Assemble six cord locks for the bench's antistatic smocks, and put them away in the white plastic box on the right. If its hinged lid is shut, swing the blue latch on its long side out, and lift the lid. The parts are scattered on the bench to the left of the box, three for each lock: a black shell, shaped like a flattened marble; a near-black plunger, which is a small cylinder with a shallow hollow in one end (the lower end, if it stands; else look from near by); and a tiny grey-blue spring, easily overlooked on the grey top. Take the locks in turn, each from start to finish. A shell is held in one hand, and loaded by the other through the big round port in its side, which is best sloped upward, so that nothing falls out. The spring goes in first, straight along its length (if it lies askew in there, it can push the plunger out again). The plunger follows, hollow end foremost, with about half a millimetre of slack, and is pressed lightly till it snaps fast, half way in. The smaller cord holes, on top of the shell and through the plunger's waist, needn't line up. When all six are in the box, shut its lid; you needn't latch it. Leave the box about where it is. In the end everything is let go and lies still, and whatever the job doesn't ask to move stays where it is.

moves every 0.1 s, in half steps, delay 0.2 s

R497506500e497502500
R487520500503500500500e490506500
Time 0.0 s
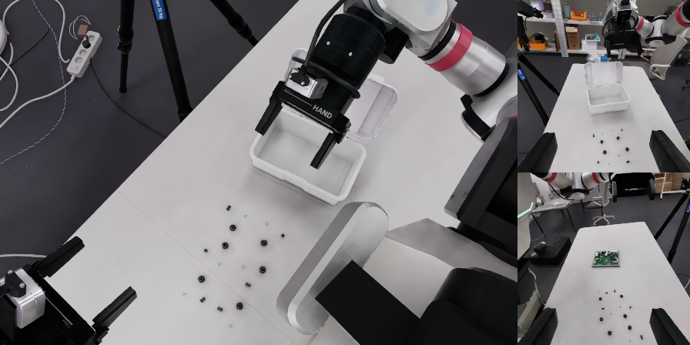C571 R510632305447535423421513560088e596629324 L453624262561532572578492438088e445617162

R474540500506498501500e480514501
R462560497510498500500e469520499
R451580490513496500500e459524500
R445598482518490501500e449526497
R445614472523484500500e439528497
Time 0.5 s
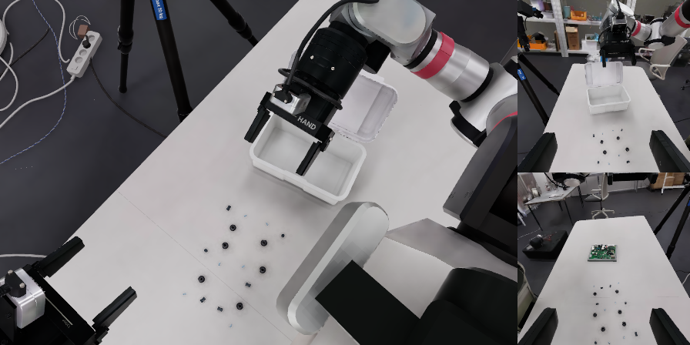C571 R505643304448540424420510559088e592631323 L453624262561532572578492438088e445617162

R446626461529480498500e434528494
R451636452533472497500e428526493
R458638447537464499500e421522491
R468638446543458499500e420518489
R477636449548452500500e420514487
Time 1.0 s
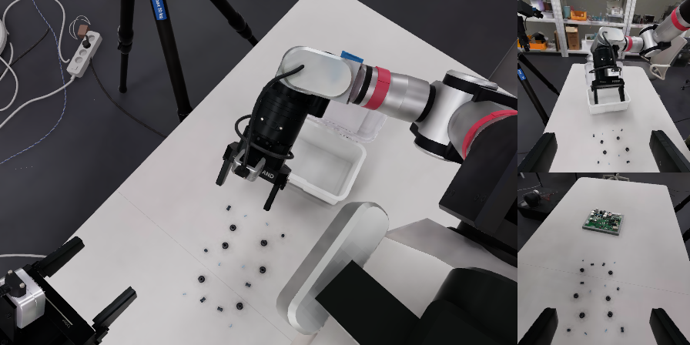C571 R492675296463560429410497544088e576638322 L453624262561532572578492438088e445617162

R485630458551444503500e421510484
R490618472552440505500e422504483
R493604488553438506500e427500482
R492588503553436506500e433498479
R490572516551438506500e438494480
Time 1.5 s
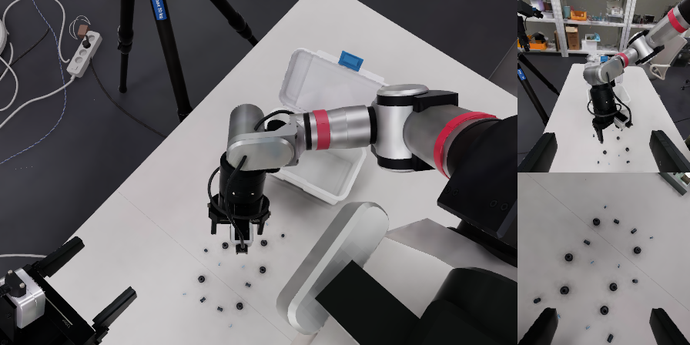C571 R488709286491588453401486492088e557641318 L453624262561532572578492438088e445617162

R484556525546442507500e445492482
R481542531539448507500e455492485
R480528526533456507500e464492487
R483516521527468504500e474494490
R487506513514482502500e484496492
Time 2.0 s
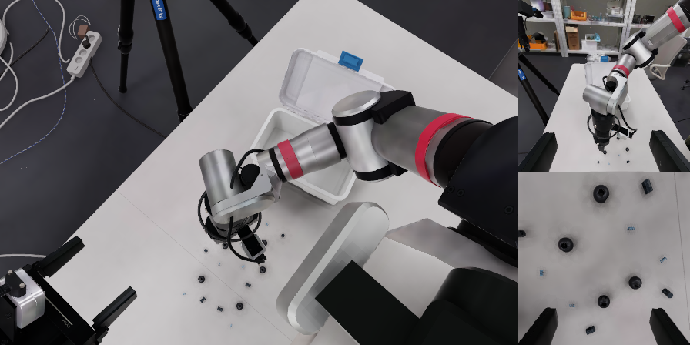C571 R486726292501600491420495440088e543639313 L453624262561532572578492438088e445617162

R492502506504494502500e493498498
hold
hold
hold
hold
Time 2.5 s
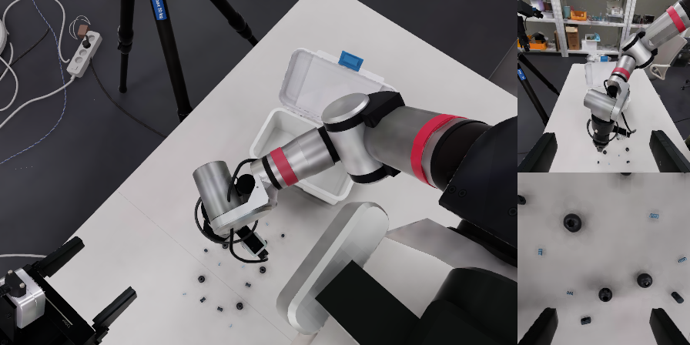C571 R484727294500600499427499431088e540639312 L453624262561532572578492438088e445617162

R500502500500500500460
R500504500500500500460
R500506500500500500460
R502506499500500500472
R502506496500500500484
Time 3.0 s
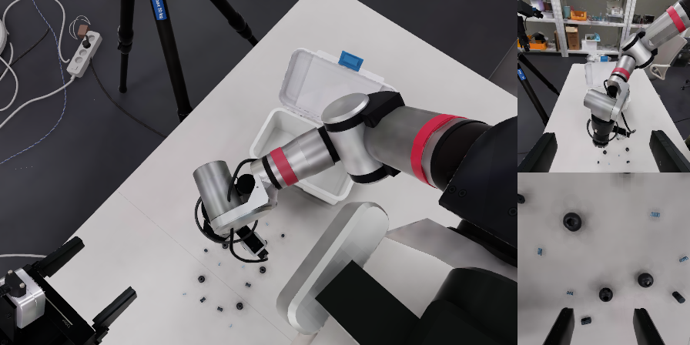C571 R484728294500600499427499431049e540639312 L453624262561532572578492438088e445617162

R500508497500500500495
R502508496
R503508498e492494503
R502510496e491494502
R500508500
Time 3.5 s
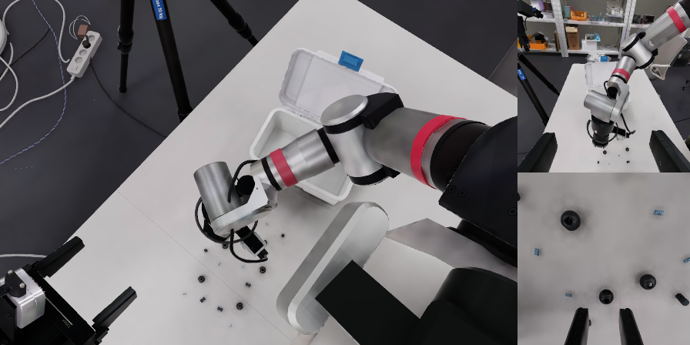C571 R484730293499600499427499431028e539639311 L453624262561532572578492438088e445617162

R502508499
R499508496
R500508497
R501508494
R501508494
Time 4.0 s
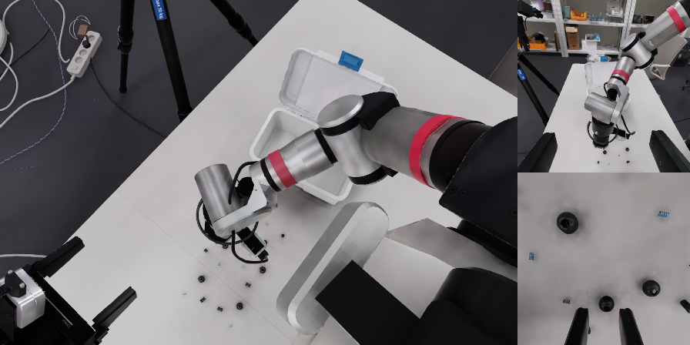C571 R484731294499600500427499431028e538639311 L453624262561532572578492438088e445617162

R499508496
R502508499
R502508496
R502508496
R502508496
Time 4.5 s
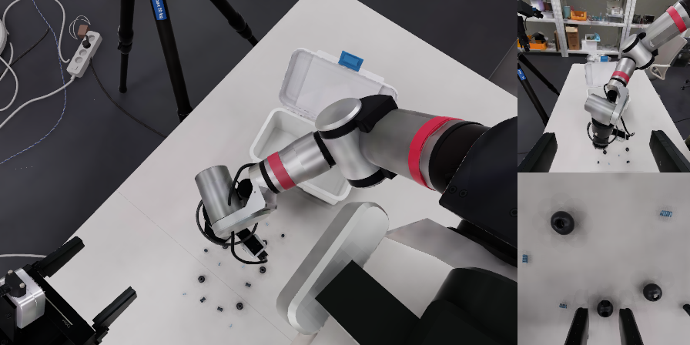C571 R484733294499600500427499431028e538639310 L453624262561532572578492438088e445617162

R502506499
R500506497
R502504496
R502502496499498498481
R502502499499498498481
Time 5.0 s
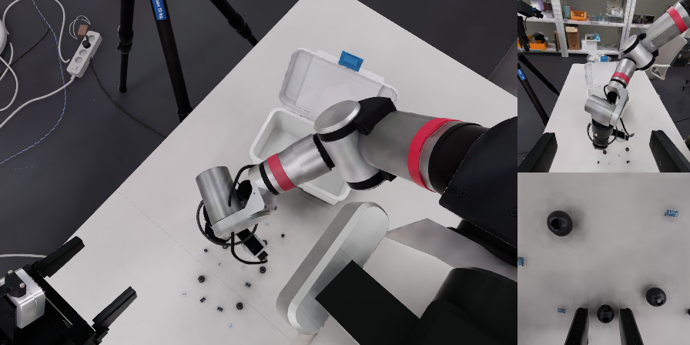C571 R484734294499600500427499431028e537639309 L453624262561532572578492438088e445617162

R500502497500500500489
R500500497500500500495
R500500497500498500495
R502500499500500500495
R500500500500500500504
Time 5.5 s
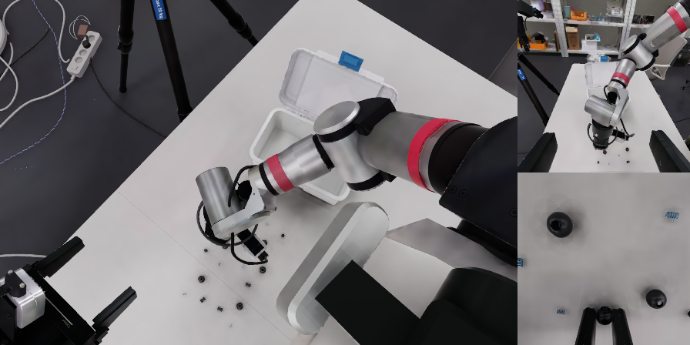C571 R484734294500600500428500431014e537639309 L453624262561532572578492438088e445617162

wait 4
R500488500500500500490
R500476500
R500480503
R497478505
R498472504
R497478505
R498490504
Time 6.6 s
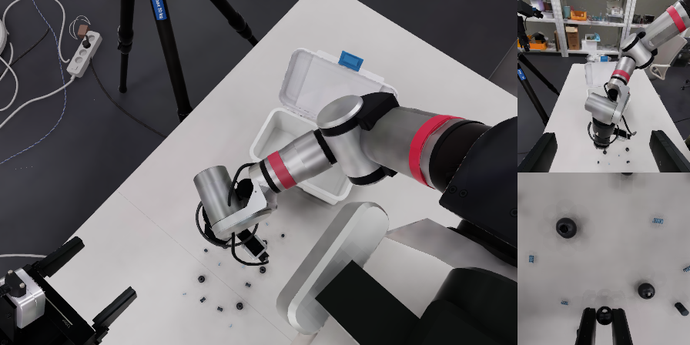C571 R484730293500600500428500430014e538638311 L453624262561532572578492438088e445617162

R501498504
R501498504
R500498503
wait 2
R503500498497506500490e504502502
R510498484486518498490e514506504
R521496465473534496490e527512504
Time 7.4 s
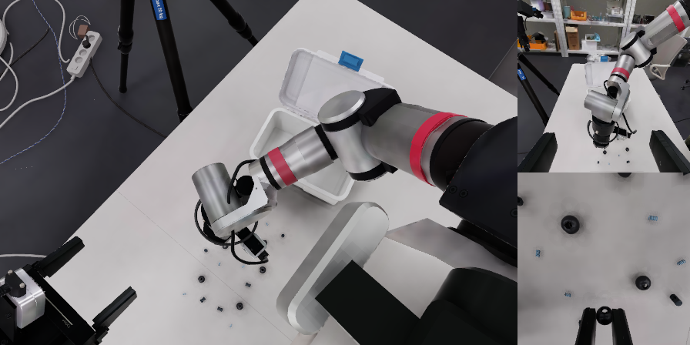C571 R484727293500600499427499432014e540638313 L453624262561532572578492438088e445617162

R528490455463552491490e541516503
R527478448453566489490e552518505
R524464450446578487490e565520505
R519448459441584483490e575520504
R513432477438588480490e582516504
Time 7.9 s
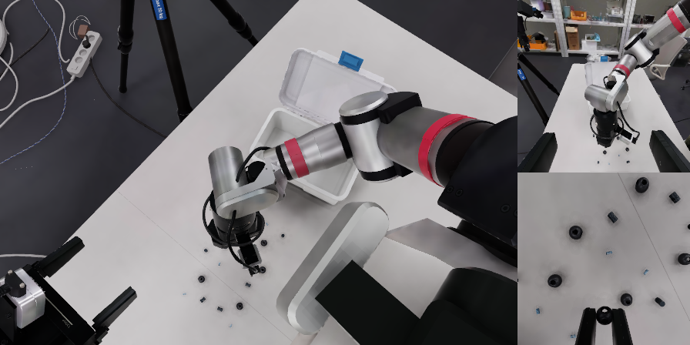C571 R489723283499595468405489471014e548641314 L453624262561532572578492438088e445617162

R507418502437590481490e588512502
R506410526437588481490e594508499
R510404551437584481490e593502495
R513398568439578484490e592496493
R522398582446570487490e589490490
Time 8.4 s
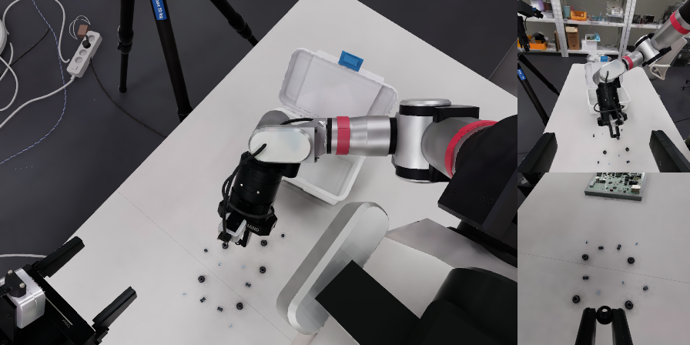C571 R490702282470566431415514550014e569644314 L453624262561532572578492438088e445617162

R528402587451560490490e582486491
R534408585457552494490e574482490
R537418575462542494490e564482490
R533432561472532497490e551482490
R528450544480522498490e538486493
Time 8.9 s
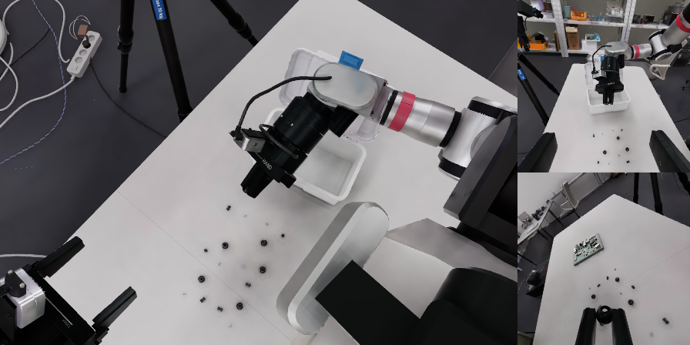C571 R496676302435537434455551573014e590641312 L453624262561532572578492438088e445617162

R517470525489512499490e522490495
R507490509496504501490e509496498
hold
hold
hold
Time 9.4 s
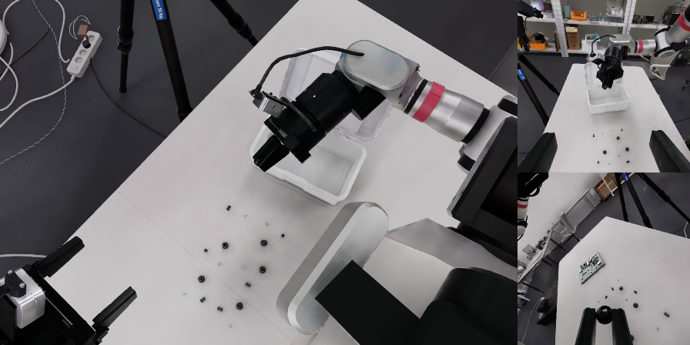C571 R500667311427530439465561571014e597638311 L453624262561532572578492438088e445617162

hold
L498506501e500502500
L497520502497500502500e501506504
L495542507492498506500e503512508
L495562509490498510500e504516512
L493580511487500513500e505520516
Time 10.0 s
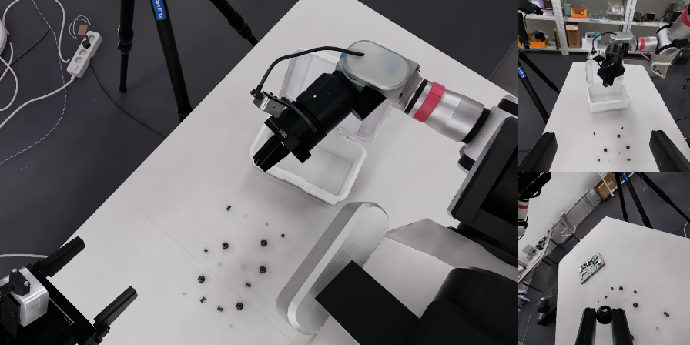C571 R500667311427530439465561571014e597638311 L452627263560534572578492438088e446618163

L495596509484500515500e506524521
L499610508482502516500e509528524
L502624506479504519500e511532527
L504632502476508521500e512534531
L509636495476510524500e513534533
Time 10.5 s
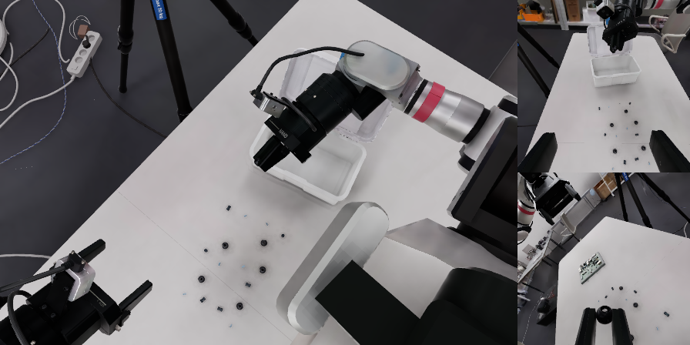C571 R500667310427530439465561571014e597638311 L450655265553555565579495439088e448624168

L514636492476514527500e516534533
L517636486474516528500e517534535
L519632482472520530500e520532538
L520624477472524530500e520530538
L520614477474526531500e521528539
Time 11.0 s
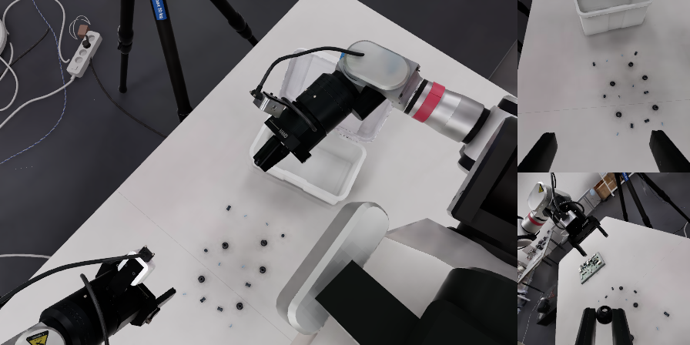C571 R500667310427530439465561571014e597638311 L452687262544578545573499432088e451632176

L517604476476528531500e521526537
L515590478478530530500e523524535
L511578478481528531500e522522534
L508566484482528529500e522520531
L506554488484528528500e519516531
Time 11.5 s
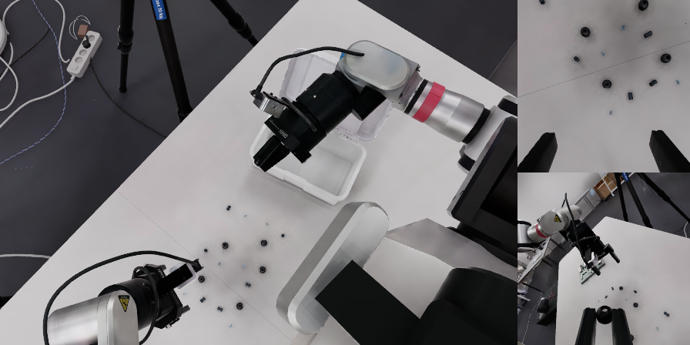C571 R500667310427530439465561571014e597638311 L455715255525595517554501416088e457639185

L504542492486526524500e518514529
L502532493489524519500e516512523
L500524497492518516500e512508518
L500516500494514512500e508506514
L501508502496508508500e505504509
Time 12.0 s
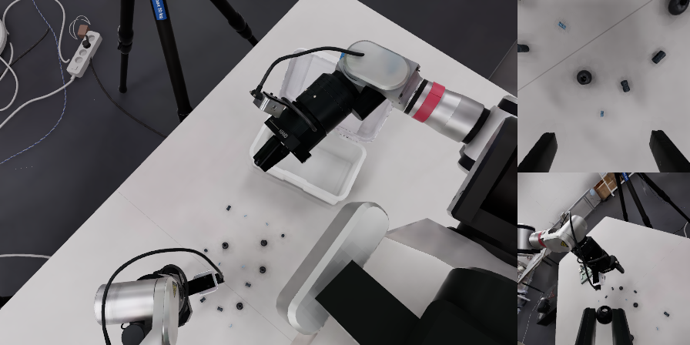C571 R500667310427530439465561571014e597638311 L456727252505600502534500406088e461642191

Le502502503
hold
hold
hold
hold
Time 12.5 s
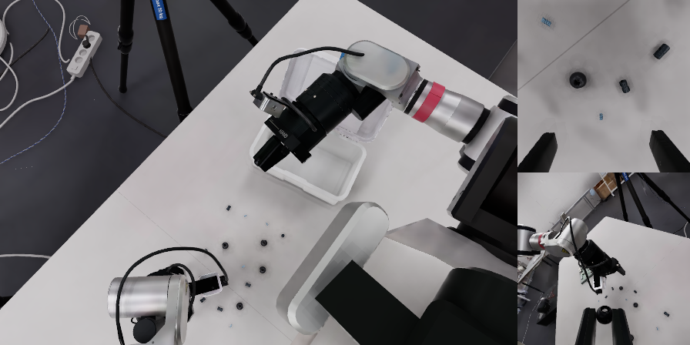C571 R500667310427530439465561571014e597638311 L456728252500600499529499404088e463643193

L500504500500500500460
L500506500500500500460
L500508500500500500460
L501508502500500500463
L500508503500500500475e489494506
L498508501500502500490e487492506
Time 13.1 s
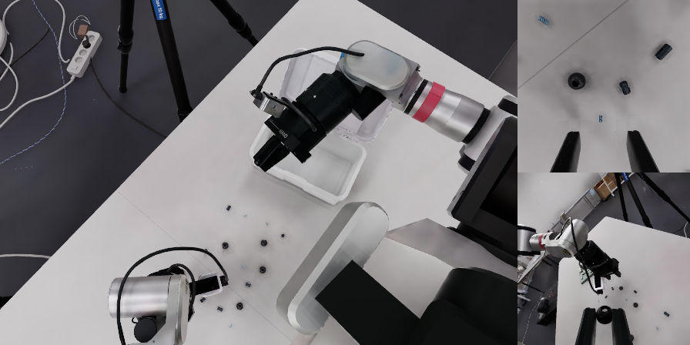C571 R500667310427530439465561571014e597638311 L456729252500600499530499405036e463643193

L492512499
L493518501
L495518504502502499500
L500516503
L500514500
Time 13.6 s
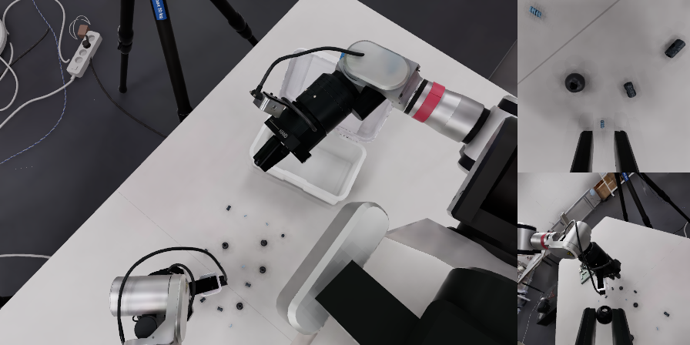C571 R500667310427530439465561571014e597638311 L455733253500600499529499404018e462643195

L501510502
L500506500
hold
hold
L500502500500500500488
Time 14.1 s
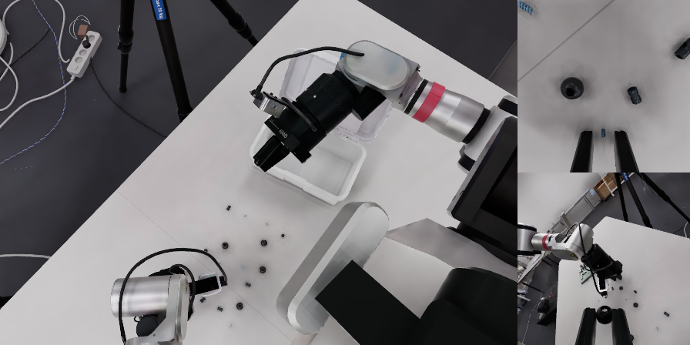C571 R500667310427530439465561571014e597638311 L455735253501600499529499404018e463643196

L500502500500500500488
L500502500501500502494
L500502500
hold
hold
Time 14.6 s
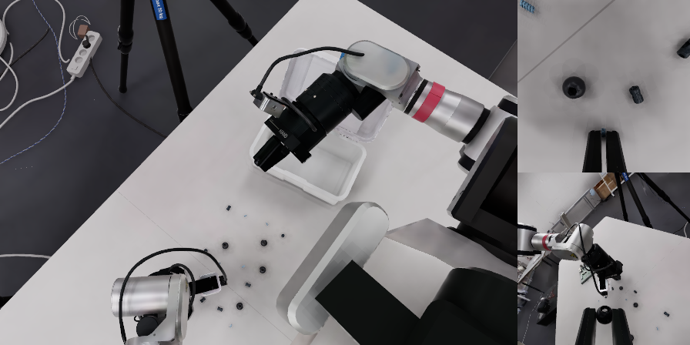C571 R500667310427530439465561571014e597638311 L454735253500600500528500404003e463643196

hold
L502492499
L502484499
L499478496
L498478497e481488492
L498478497e478486495
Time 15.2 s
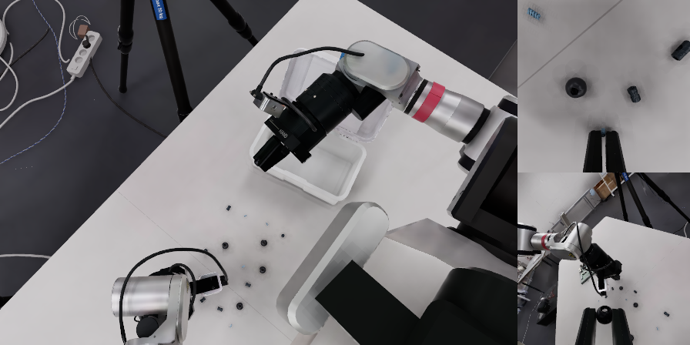C571 R500667310427530439465561571014e597638311 L455733253500600500528500404003e462642195

L496476498
L497484500
L497494500
hold
hold
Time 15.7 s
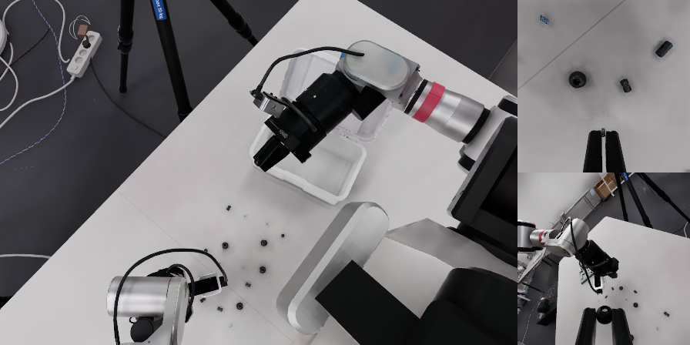C571 R500667310427530439465561571014e597638311 L455729253500600500528500404003e459641194

L501496507502504499500e498500501
L507492528510514500500e503502500
L518482558522526503500e506504498
L533472584535538505500e509508495
L544458600545548508500e512510493
L552440614551554510500e517510492
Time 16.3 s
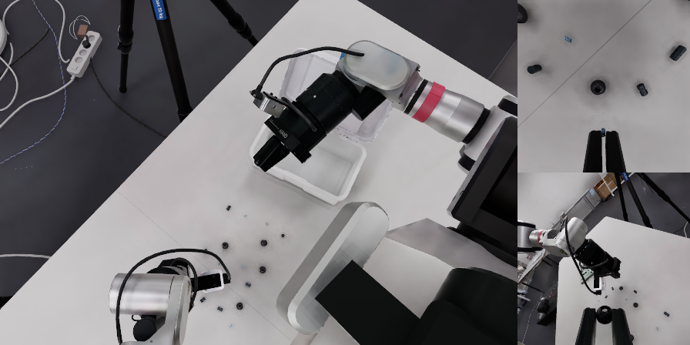C571 R500667310427530439465561571014e597638311 L458725263499599515510515402003e460641193

L560418621556558516500e518512494
L563396621560558521500e519512492
L567380613564556526500e519512492
L565366601565550530500e518510491
L565358581562544533500e518510491
